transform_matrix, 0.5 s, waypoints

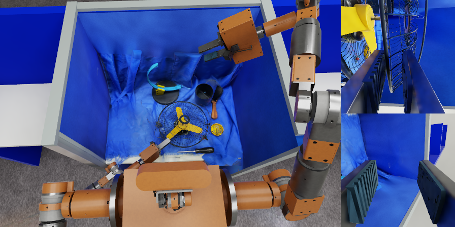R 431 -128 670, 0 86 -51, 8 51 85, 37. L 279 7 150, 60 -80 -5, 3 -4 100, 14. Camera -2 7 1238, 37 -2 -93, -5 -100 0
right matrix: -0.996 0.084 -0.004 0.431 0.040 0.513 0.857 -0.128 0.074 0.854 -0.515 0.670; gripper: 0.037
left matrix: 0.800 0.028 0.599 0.279 0.600 -0.038 -0.799 0.007 0.000 0.999 -0.047 0.150; gripper: 0.014

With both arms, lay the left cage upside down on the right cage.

right matrix: -0.996 0.084 -0.003 0.431 0.040 0.513 0.857 -0.128 0.074 0.854 -0.515 0.670
left matrix: 0.797 0.057 0.601 0.279 0.604 -0.055 -0.795 0.009 -0.012 0.997 -0.079 0.142; gripper: 0.010
